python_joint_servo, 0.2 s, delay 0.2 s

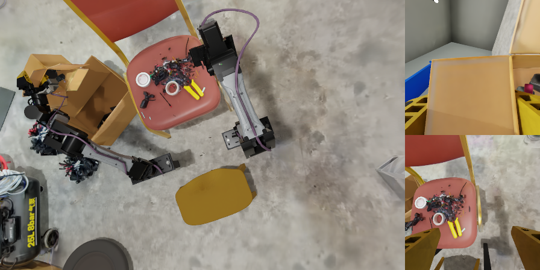R joints 2 72 82 -65 -4 5, 305 -208 734, 57 9 -82, 0 -99 -11, 93. L joints 40 140 89 67 47 65, 538 526 646, 97 -14 19, 15 -24 -96, 72. Camera -76 -195 1659, 11 12 -99, -34 -93 -16
right.servo_j([0.043, 1.255, 1.431, -1.134, -0.063, 0.095])
right.gripper.move(0.093)
left.servo_j([0.703, 2.442, 1.551, 1.174, 0.826, 1.143])
left.gripper.move(0.072)

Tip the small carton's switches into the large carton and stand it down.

right.gripper.move(0.094)
left.servo_j([0.629, 2.263, 1.179, 1.433, 0.754, 1.653])
left.gripper.move(0.061)
